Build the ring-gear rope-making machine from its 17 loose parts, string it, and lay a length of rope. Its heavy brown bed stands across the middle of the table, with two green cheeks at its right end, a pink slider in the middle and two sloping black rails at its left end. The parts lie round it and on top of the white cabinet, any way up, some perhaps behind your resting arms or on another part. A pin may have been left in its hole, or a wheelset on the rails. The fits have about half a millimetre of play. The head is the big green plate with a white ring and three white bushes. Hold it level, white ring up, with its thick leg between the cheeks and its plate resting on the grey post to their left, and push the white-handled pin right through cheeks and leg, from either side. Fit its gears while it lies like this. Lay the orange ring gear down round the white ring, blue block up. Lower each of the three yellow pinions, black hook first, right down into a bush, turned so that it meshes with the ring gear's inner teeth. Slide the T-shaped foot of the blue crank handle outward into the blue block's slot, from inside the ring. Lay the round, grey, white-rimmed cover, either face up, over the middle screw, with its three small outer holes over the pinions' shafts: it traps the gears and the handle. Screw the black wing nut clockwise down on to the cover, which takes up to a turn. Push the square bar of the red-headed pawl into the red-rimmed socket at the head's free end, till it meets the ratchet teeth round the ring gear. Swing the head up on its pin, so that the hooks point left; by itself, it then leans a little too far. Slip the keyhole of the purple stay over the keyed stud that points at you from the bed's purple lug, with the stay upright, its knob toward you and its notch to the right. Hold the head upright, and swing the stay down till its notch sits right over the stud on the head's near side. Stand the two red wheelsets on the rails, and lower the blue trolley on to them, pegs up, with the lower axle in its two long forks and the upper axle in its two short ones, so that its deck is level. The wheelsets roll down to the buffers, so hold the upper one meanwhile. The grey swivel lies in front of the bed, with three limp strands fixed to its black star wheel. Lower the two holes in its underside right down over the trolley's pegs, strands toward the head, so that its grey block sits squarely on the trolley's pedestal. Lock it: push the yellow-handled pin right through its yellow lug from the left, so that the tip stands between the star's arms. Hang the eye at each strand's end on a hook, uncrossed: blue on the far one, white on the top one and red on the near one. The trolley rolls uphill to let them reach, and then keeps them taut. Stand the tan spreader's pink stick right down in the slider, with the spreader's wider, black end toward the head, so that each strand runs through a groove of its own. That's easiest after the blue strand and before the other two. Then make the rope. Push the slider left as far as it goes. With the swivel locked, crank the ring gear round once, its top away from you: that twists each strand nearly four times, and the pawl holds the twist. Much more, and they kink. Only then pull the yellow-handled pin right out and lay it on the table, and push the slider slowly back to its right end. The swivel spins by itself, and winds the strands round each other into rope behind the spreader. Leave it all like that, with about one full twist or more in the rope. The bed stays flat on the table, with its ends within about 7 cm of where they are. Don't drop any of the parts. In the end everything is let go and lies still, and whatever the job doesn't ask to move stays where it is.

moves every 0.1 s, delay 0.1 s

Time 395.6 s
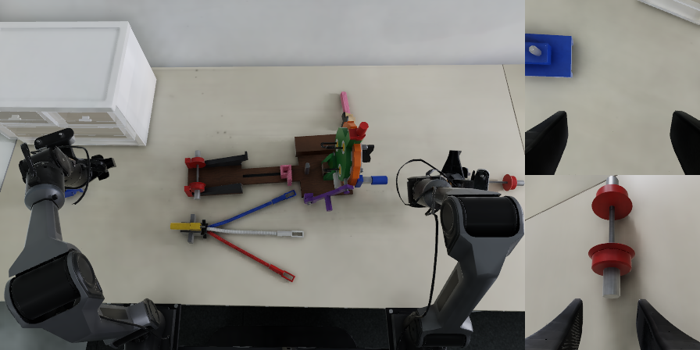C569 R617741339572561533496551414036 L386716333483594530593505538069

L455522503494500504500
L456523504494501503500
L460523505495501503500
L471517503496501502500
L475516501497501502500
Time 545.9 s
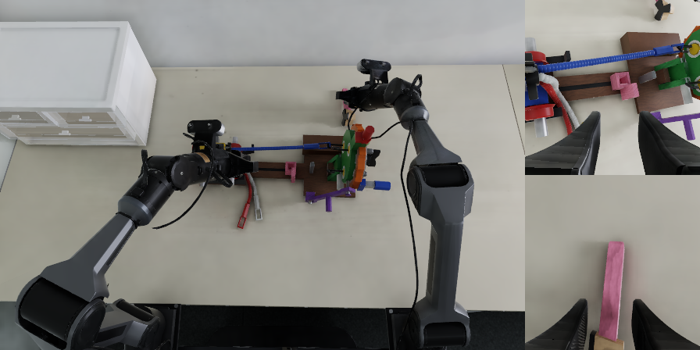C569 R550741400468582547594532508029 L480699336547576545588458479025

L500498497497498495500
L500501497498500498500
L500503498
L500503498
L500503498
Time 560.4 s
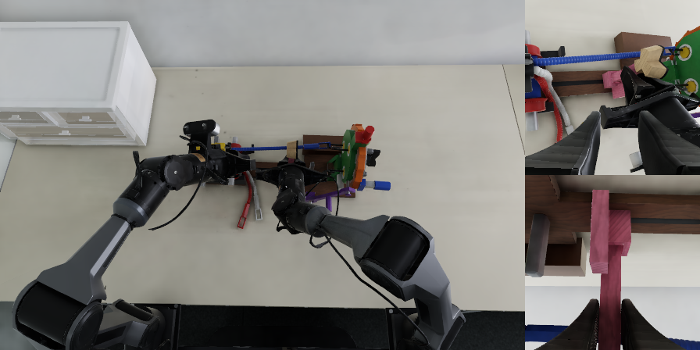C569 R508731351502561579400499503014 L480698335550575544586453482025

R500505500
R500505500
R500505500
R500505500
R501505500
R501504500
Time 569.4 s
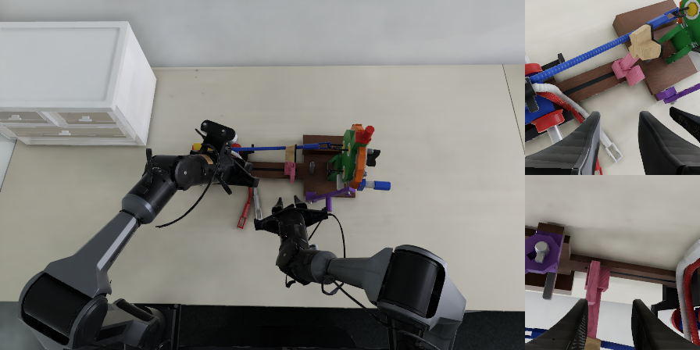C569 R506733323493564576402509484028 L481702334545580540584477451025

R505500464502485493500 L503506497505515510500
R507500463502484492500 L503506496506516511500
R507500468502486493500 L503506496505514510500
R510500468502485493500 L503506496506515510500
R513500466503484493500 L503507496506516511500
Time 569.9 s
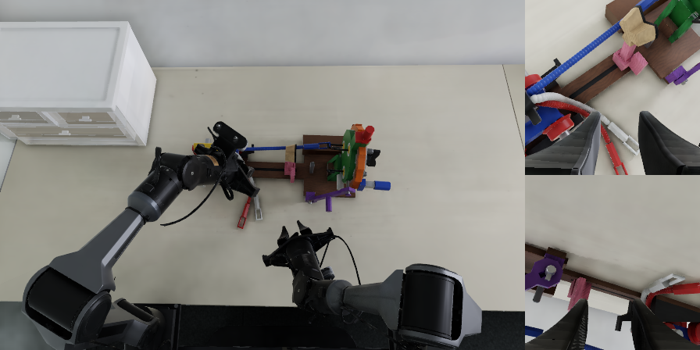C569 R508735307484566574409519463028 L482705333543582537575491435025

R511499472503486494500 L502505497505514509500
R514500473503485494500 L502506497505515510500
R517500471503483493500 L502507497506517511500
R514500478503487495500 L502505497505514509500
R507498489502493497500 L502506496505515510500
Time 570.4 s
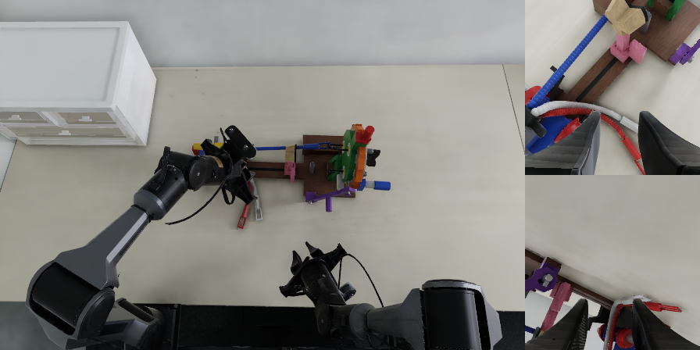C569 R515737294475567570422529445028 L482707333539585535561505421025

R501496498502498500500 L502506496505517511500
R499496501 L503507496506520513500
R500496501 L502508496507521514500
R500496501 L502508497507521514500
R500497501 L502508497507521513500
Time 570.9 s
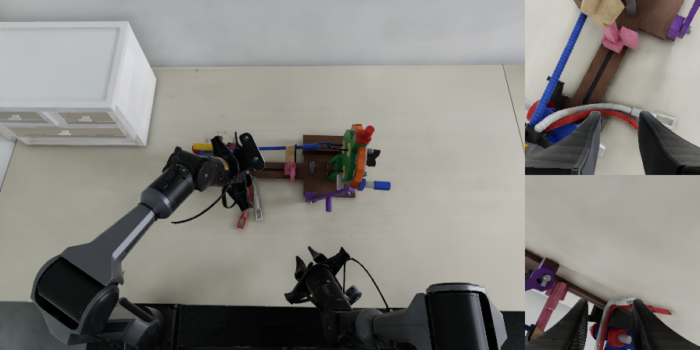C569 R515737292474566570424531442028 L483709332535588533540518410025

L502507497507521513500
L501507497506522513500
L501507497506522514500
L501507497506522514500
L501508497506521513500
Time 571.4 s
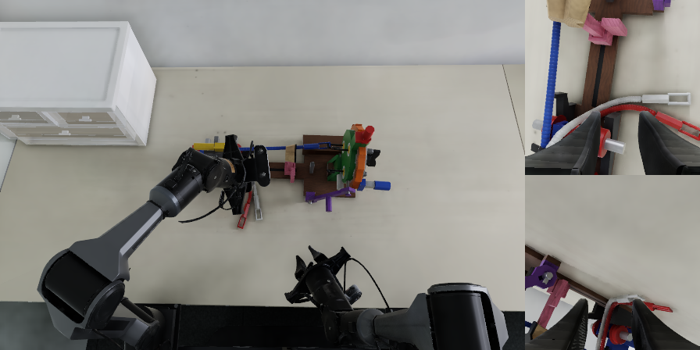C569 R516736293474566571424531443028 L484712331530590532508531405025

L501508497506521513500
L501508498505522513500
L501508498505522514500
L501509498504522514500
L501510497504522514500
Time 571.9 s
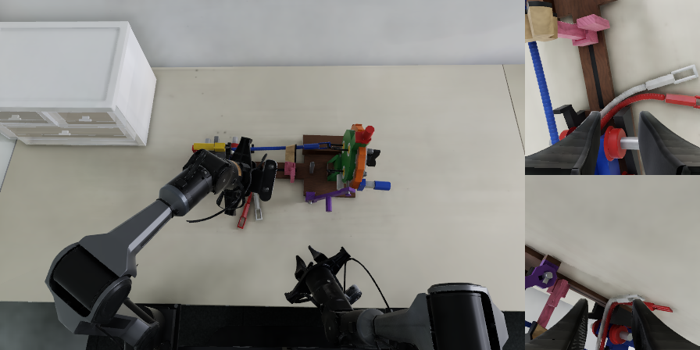C569 R516736293473566571424531443028 L484715331524592531476536410025

L501511498503522513500
L502512498503522513500
L502513498502522514500
L501514498502522514500
L501516498501522514500
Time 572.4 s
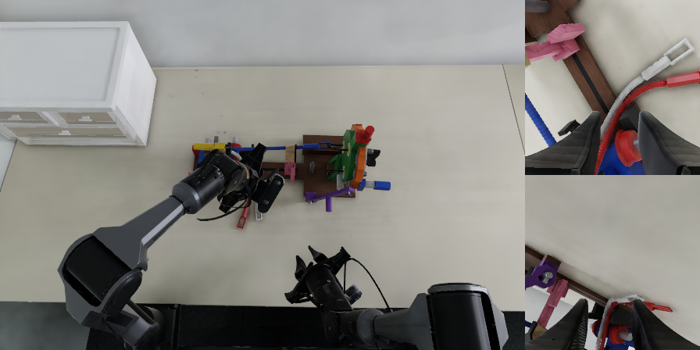C569 R515736293473566571424531443028 L485719331517594529446533423025

L501518497500522514500
L501522497498522514500
L501526496496522515500
L501528495495520514500
L500526495494517512500
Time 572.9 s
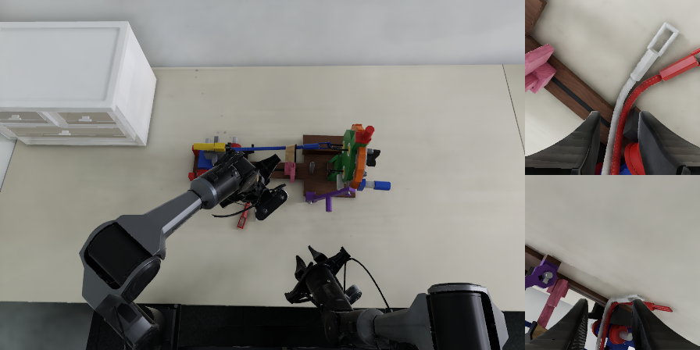C569 R515736293473566571424531443028 L486727331508597523422521441025

L499522495495514510500
L499514496497510507500
L499511496497509506500
L499510496497508506500
L499510496497508506500
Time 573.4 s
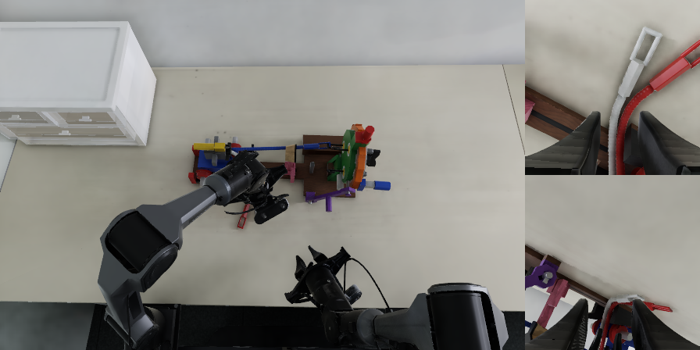C569 R515736293473566571424531443028 L486735330502599517412510453025

L499510495497508505500
L498510495498507505500
L498510496498507505500
L499509496498507505500
L499506497498505504500
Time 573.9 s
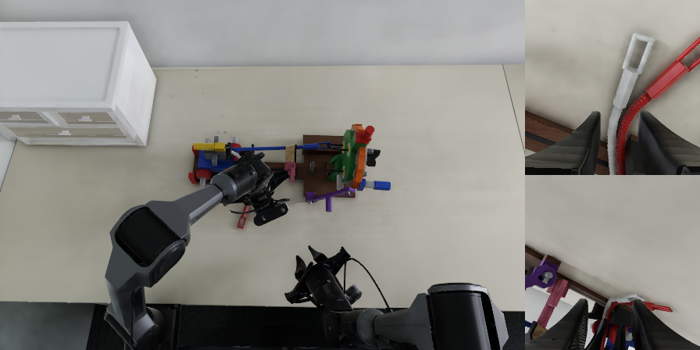C569 R515736293473566571424531443028 L486739329498599514409504460025

L499503497499504503500
L498501497499502502500
L498501497499502502500
L498501497
L498501497
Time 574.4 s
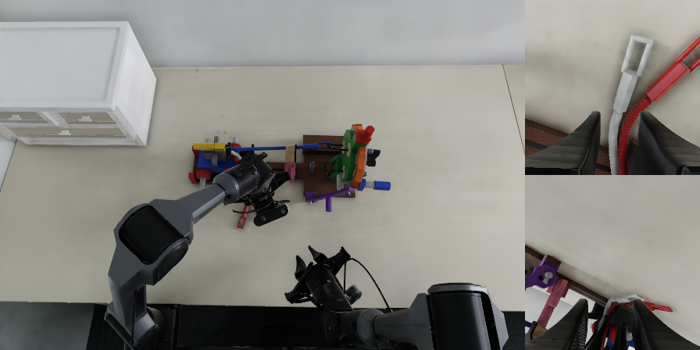C569 R515736293473566571424531443028 L486740329497599513408503462025

L499501497
L499500498
hold
hold
hold
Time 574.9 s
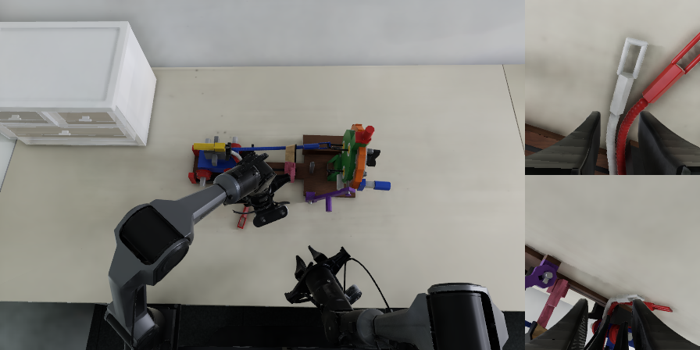C569 R515736293473566571424531443028 L486740329496599512407501463025

hold
L501508500499501501500
L501514500497501501500
L502518500497502501500
L502513501
L503510502
L503509504
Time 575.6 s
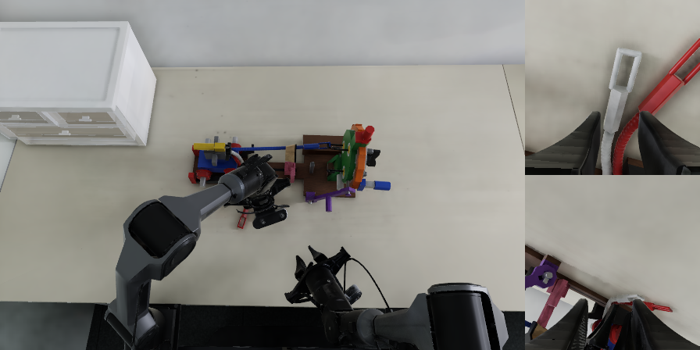C569 R515736293473566571424531443028 L485745328493599509406496466025

L503509504
L502509503
L501509502
L500510502
L499509502
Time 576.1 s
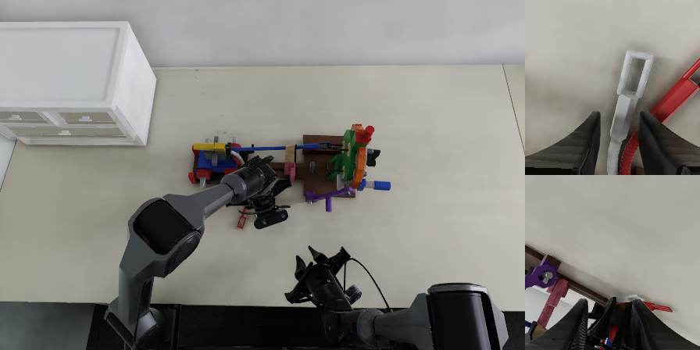C569 R515736293473566571424531443028 L486748329494599510406498466025

L499506502
L499503501
L500502501
L500502501
L500502501
L499502501
hold
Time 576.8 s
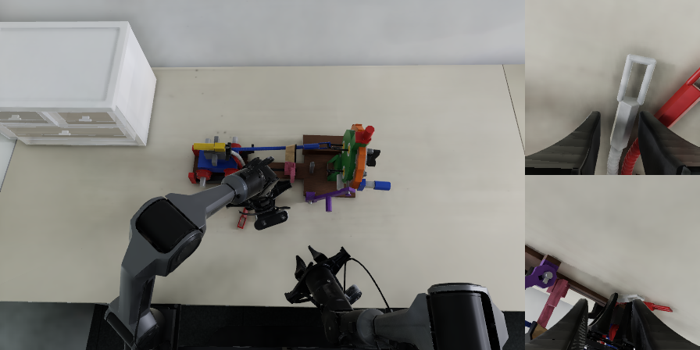C569 R515736293473566571424531443028 L486750328494599509406498466025

hold
hold
hold
hold
L501500499499500500475
L500500499499500500475
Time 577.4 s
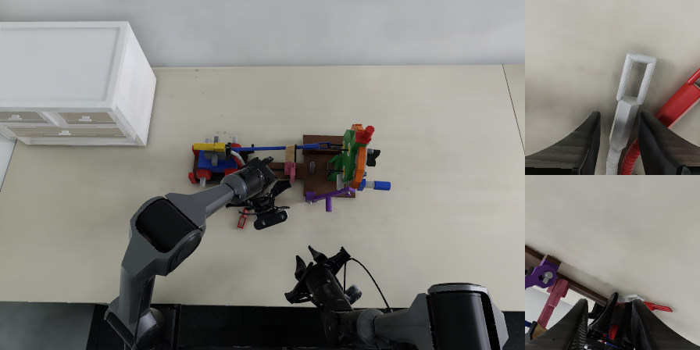C569 R515736293473566571424531443028 L486750329494599510406498466019

L500500500499499500489
L501500500500499500490
L501500500500500500490
hold
hold
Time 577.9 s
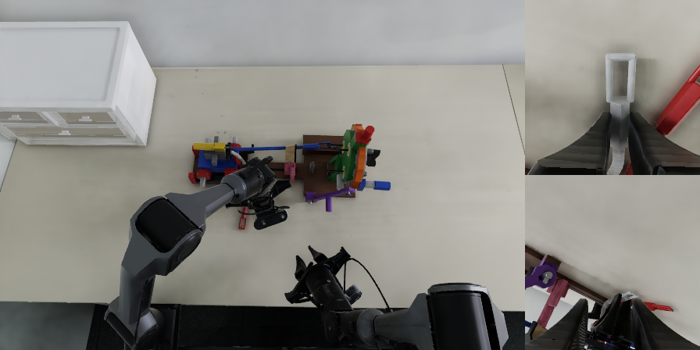C569 R515736293473566571424531443028 L486750329495599509406498466011

hold
hold
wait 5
L503490499
L506480497500499499490
L515474491503493496490
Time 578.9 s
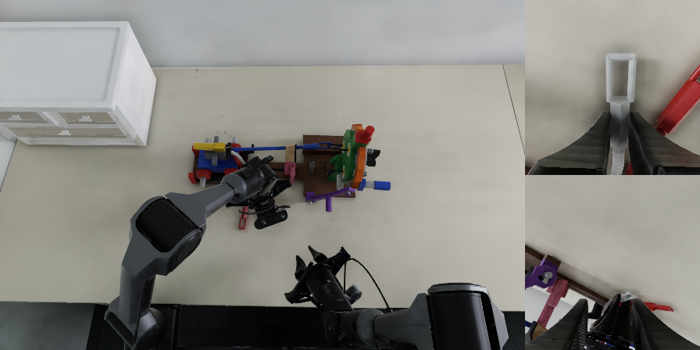C569 R515736293473566571424531443028 L486749329494599509406498465011

L526471485505487492490
L532468482507482490490
L530468481507480489490
L525462484507480489490
L521457489507480489490
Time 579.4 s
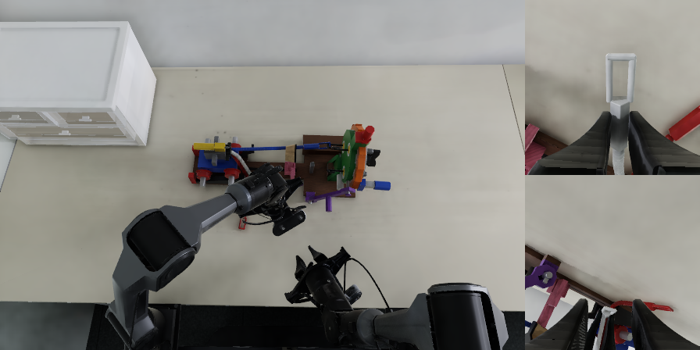C569 R515736293473566571424531443028 L496739323502599515415509448011

L517453494508480489490
L515450497508480489490
L515451504509480489490
L515453510509480489490
L514458517508480489490
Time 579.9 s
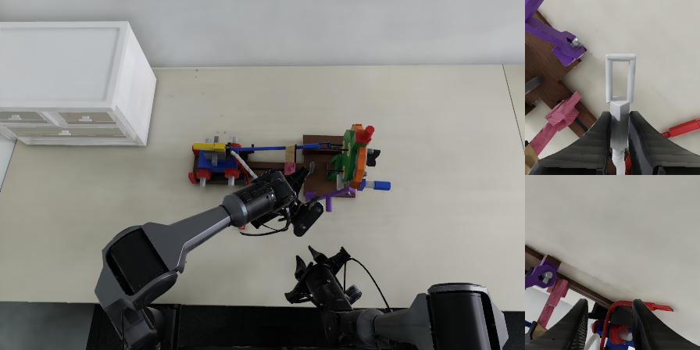C569 R515736293473566571424531443028 L503722322510596526435526428011

L514460521508480488490
L514464526509480488490
L514468530509480488490
L515479536508481489490
L515488538507482491490
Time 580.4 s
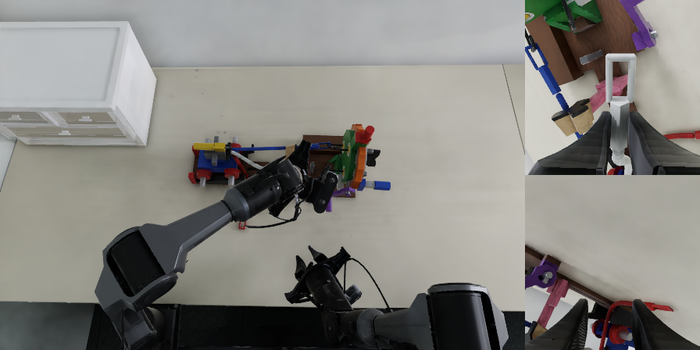C569 R515736293473566571424531443028 L510709331514591539462542417011

L511494530506486493490
L508496528505489494490
L508496526505491495490
L509496525505492494490
L508496522505493495490
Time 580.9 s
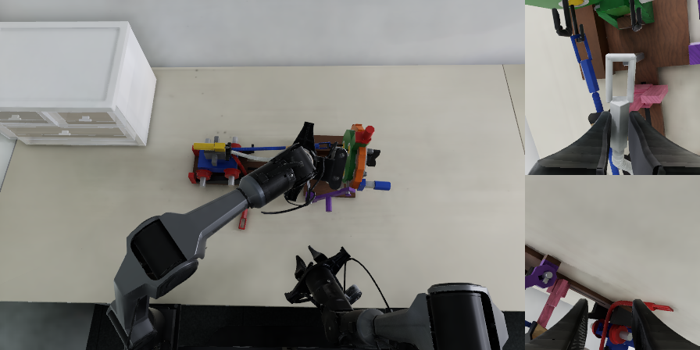C569 R515736293473566571424531443028 L514710342513588546480548414011

L506495519505494495490
L505493515505496496490
L506492512504497496490
L508492510504498496490
L509492510504498497490
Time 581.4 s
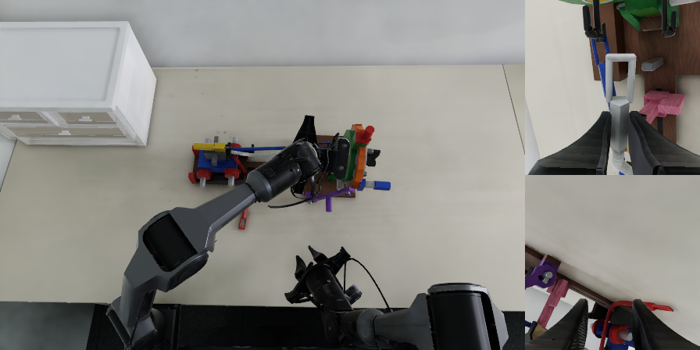C569 R515736293473566571424531443028 L516711347512586549488550414011

L509493509504498497490
L509493509503498497490
L505493507503499498490
L503492504
L502492503
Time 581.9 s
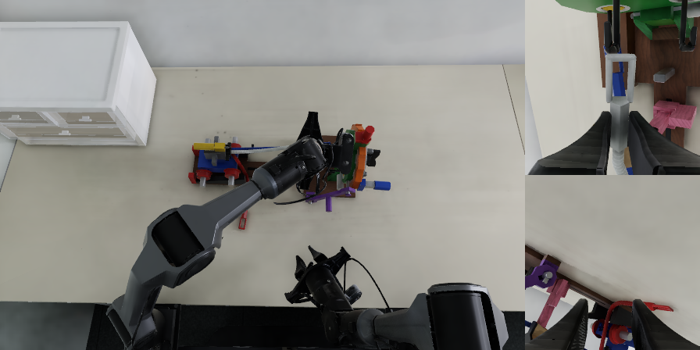C569 R515736293473566571424531443028 L519712350513585550491552415011

L501492503
L501492502
L501492502
L501493502
L502493501
L502494501
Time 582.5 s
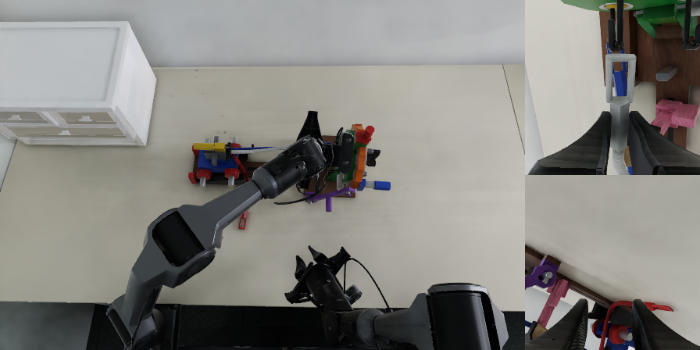C569 R515736293473566571424531443028 L518711350512585551491552415011

L502495500
L502496500
L502498500
hold
hold
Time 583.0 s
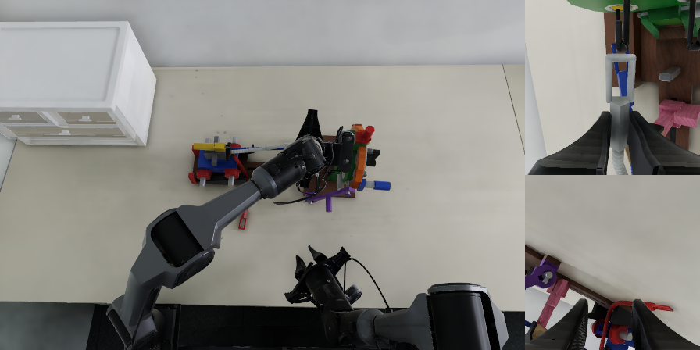C569 R515736293473566571424531443028 L518710350513584552491553416011

hold
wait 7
L504499499501500499490
L508498497502500499490
L511498497
L513498497
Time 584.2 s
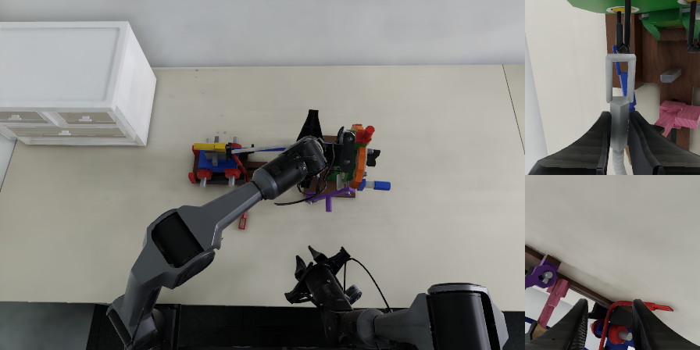C569 R515736293473566571424531443028 L519710350513584553492554416011

L511500497
L510502497
L509504497
L509504498
L509505499
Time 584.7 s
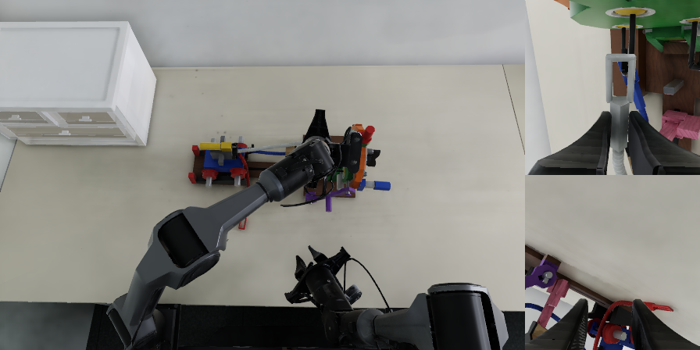C569 R515736293473566571424531443028 L523709350514583554492556417011

L509506499
L507506499
L505505498
L504503498
L504502498
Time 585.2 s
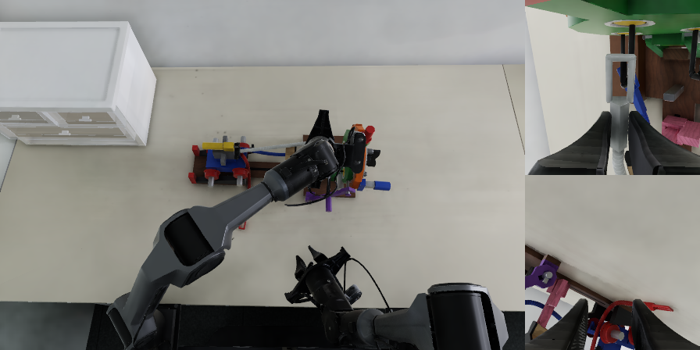C569 R515736293473566571424531443028 L524710350513583554492555417011

L503503498
L503503498
L502502498
L502501499
hold
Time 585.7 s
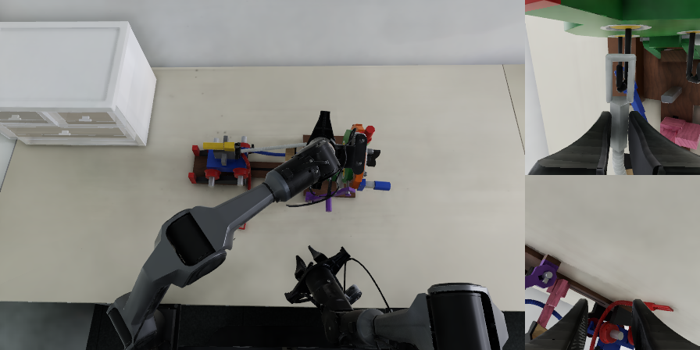C569 R515736293473566571424531443028 L525710350513583554492555417011

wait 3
L500501501
L500503503
L500505504
L500506505
L500506506
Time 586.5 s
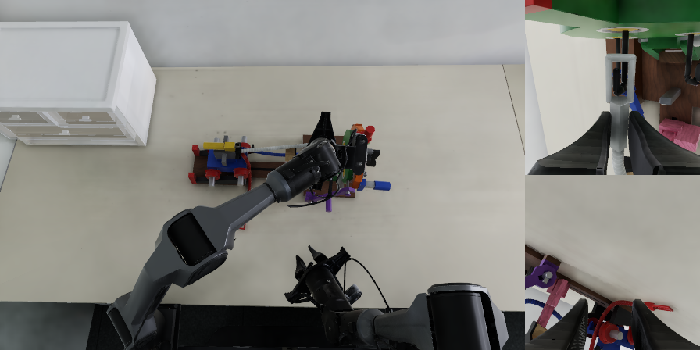C569 R515736293473566571424531443028 L525711350513583554491555417011

L499505507
L499505507
L498506507
L498505505
L499504504
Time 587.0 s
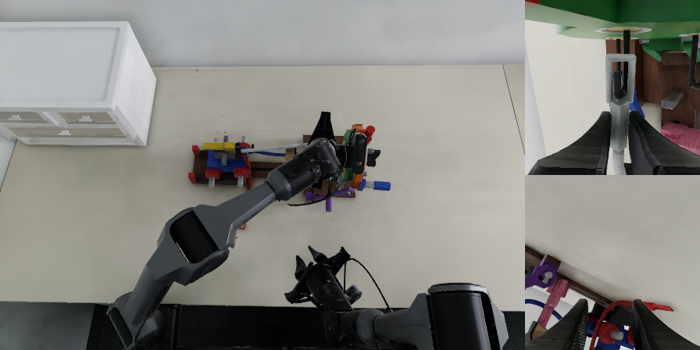C569 R515736293473566571424531443028 L526713351513583554492555417011

L498503503
L498503503
L498503503
L498503503
L498503503
L499502502
L499502502
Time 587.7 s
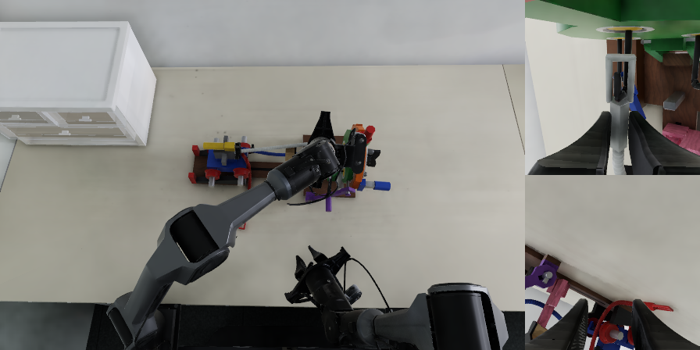C569 R515736293473566571424531443028 L526713352514583554492555417011

L498501501
hold
hold
hold
hold
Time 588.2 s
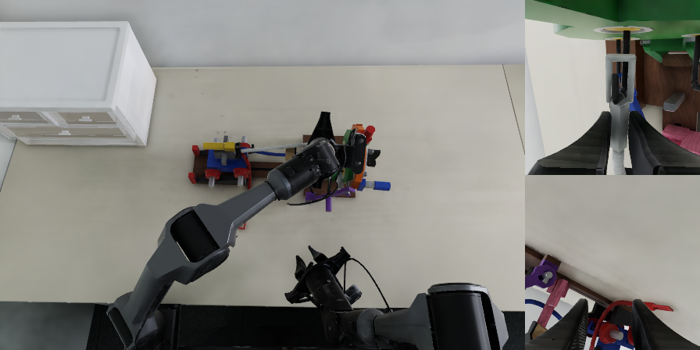C569 R515736293473566571424531443028 L526714352514583554491555417011

L497500501501501499490
L495500501
L493500501501502498490
L491498501
L493498501
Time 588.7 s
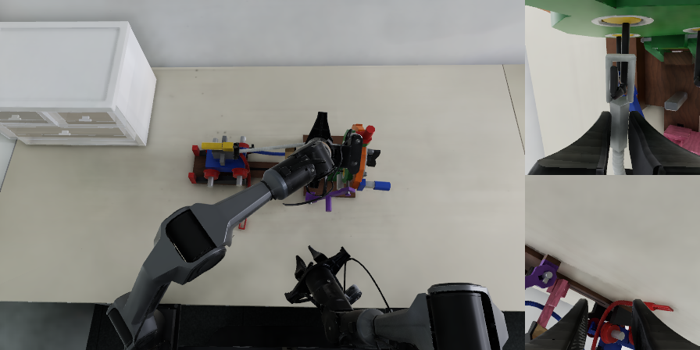C569 R515736293473566571424531443028 L524715353516582554491556418011

L493498500
L492499500
L492499500
L494499500
L496499499
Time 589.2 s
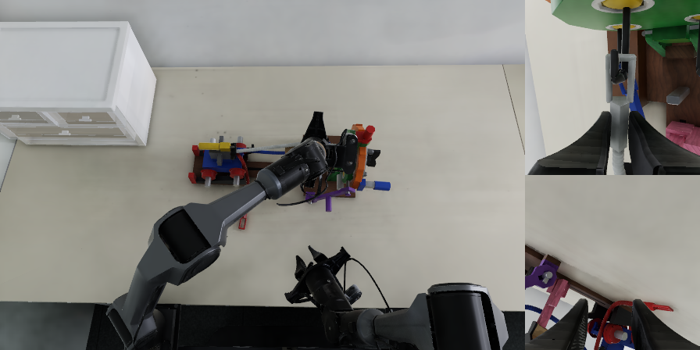C569 R515736293473566571424531443028 L523715353518582555491557418011

L497499499
L497499499
L497499499
L497499499
L498499499
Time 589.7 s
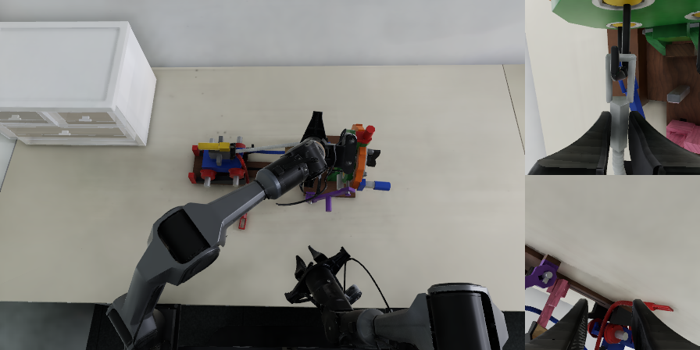C569 R515736293473566571424531443028 L522715353518582555491557418011

L498499499
hold
hold
hold
hold
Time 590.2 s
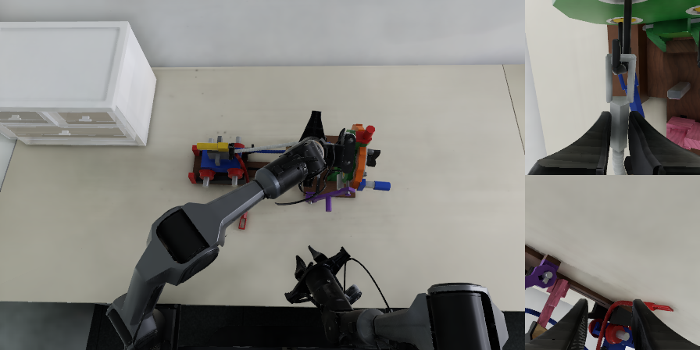C569 R515736293473566571424531443028 L521715353517582554491556418011

hold
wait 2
L500500500500500500517
L500500500500500500517
L500500500500500500512
hold
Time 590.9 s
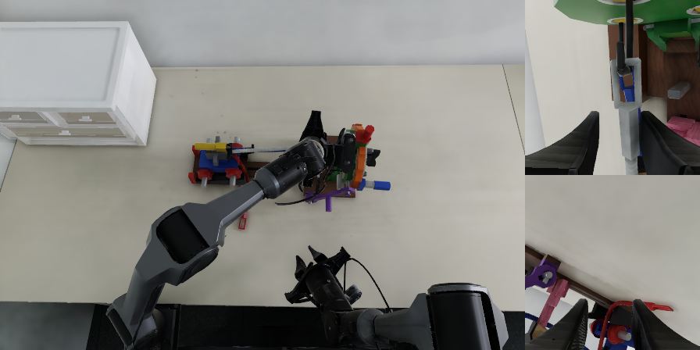C569 R515736293473566571424531443028 L521714353517582555491556418027

hold
hold
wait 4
L498490493
L496480486
L491473475500503503500
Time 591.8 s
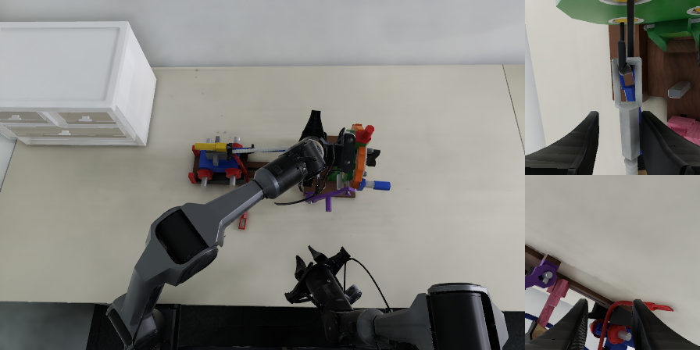C569 R515736293473566571424531443028 L521713353517582555491557418027

L487471466499506505500
L483488465498511510500
L481506469497515513500
L480520475497518515500
L480525478497519515500
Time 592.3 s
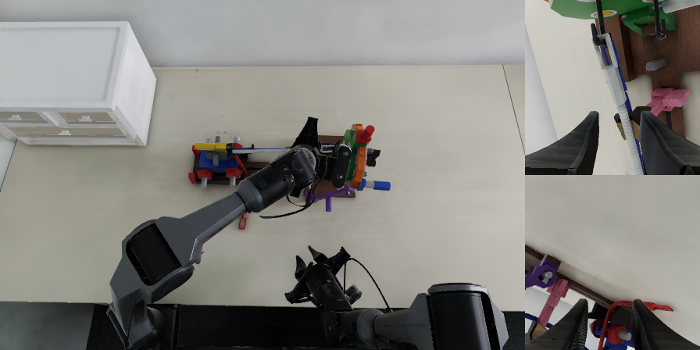C569 R515736293473566571424531443028 L515705342517584552476555420027

L481525482498519514500
L481525485498519514500
L480525488498519514500
L478526489498519514500
L476527489498519514500
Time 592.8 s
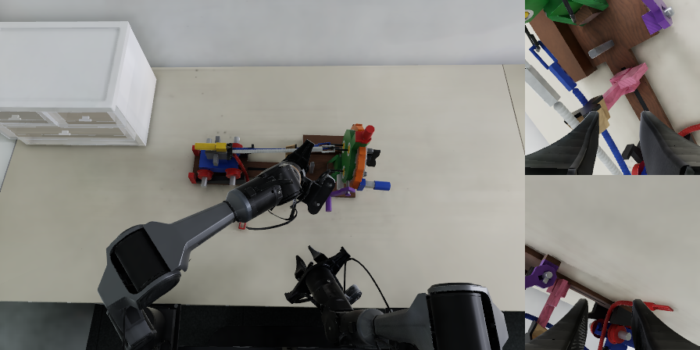C569 R515736293473566571424531443028 L507714334512588545445544429027

L476527489498519514500
L476527489497520513500
L475527489497520513500
L474526488497520513500
L474526487496520513500
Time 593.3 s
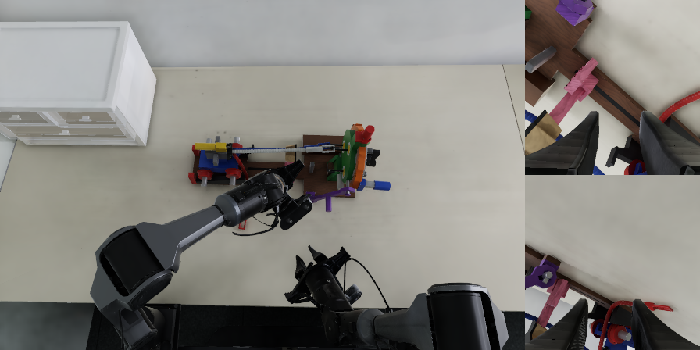C569 R515736293473566571424531443028 L497724330508592539421530446027

L474526486496520513500
L473526485496520512500
L474524485496519511500
L477521486496516510500
L481517488496514508500
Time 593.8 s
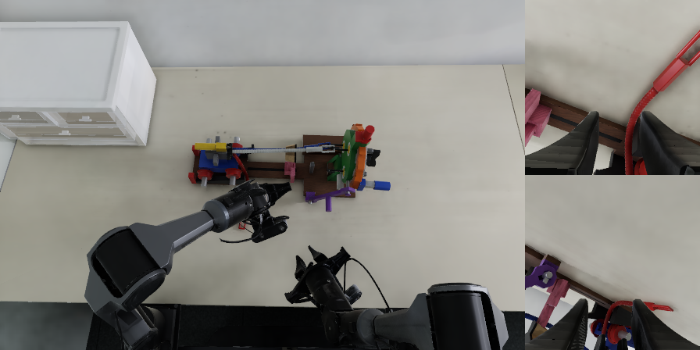C569 R515736293473566571424531443028 L487733325503594533406513469027

L487511492497509505500
L489510493498507504500
L489509492498506504500
L489510492497506504500
L489509493498506505500
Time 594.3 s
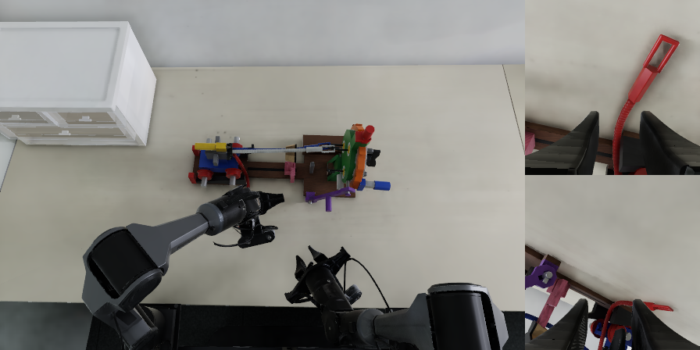C569 R515736293473566571424531443028 L482737322501595530402507480027

L490508493498506504500
L490509493498505504500
L490508493498505504500
L491507495498505504500
L493506496498503503500
